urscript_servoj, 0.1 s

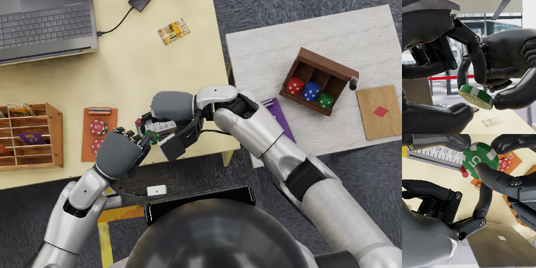R joints -37 1 40 -65 44 32 -32, 343 48 212, -37 57 -73, 58 76 29, 35, tips 47 111 106, 43 149 124, 16 103 60, 2 115 66, -20 114 63. L joints -8 14 -34 -91 -76 21 -18, 329 63 216, 52 -51 -69, -46 51 -73, 28, tips 57 -115 106, 45 -150 111, 21 -111 51, 1 -118 56, -19 -119 54. Camera 153 -28 1260, 16 -3 -99, -19 -98 0
servoj([-0.6509, 0.0122, 0.6965, -1.1383, 0.7636, 0.5524, -0.5511]) # right
rq_move(162) # right
set_thumb([0.047, 0.111, 0.106]) # right
set_index([0.043, 0.149, 0.124]) # right
set_middle([0.016, 0.103, 0.060]) # right
set_ring([0.002, 0.115, 0.066]) # right
set_little([-0.020, 0.114, 0.063]) # right
servoj([-0.1441, 0.2459, -0.5955, -1.5967, -1.3281, 0.3682, -0.3085]) # left
rq_move(180) # left
set_thumb([0.057, -0.115, 0.106]) # left
set_index([0.045, -0.150, 0.111]) # left
set_middle([0.021, -0.111, 0.051]) # left
set_ring([0.001, -0.118, 0.056]) # left
set_little([-0.019, -0.119, 0.054]) # left

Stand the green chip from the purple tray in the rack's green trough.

servoj([-0.6511, 0.0118, 0.6969, -1.1409, 0.7624, 0.5517, -0.5496]) # right
rq_move(216) # right
set_thumb([0.047, 0.110, 0.107]) # right
servoj([-0.1684, 0.2520, -0.6285, -1.5783, -1.3260, 0.3847, -0.2802]) # left
rq_move(255) # left
set_thumb([0.058, -0.130, 0.094]) # left
set_index([0.044, -0.138, 0.106]) # left
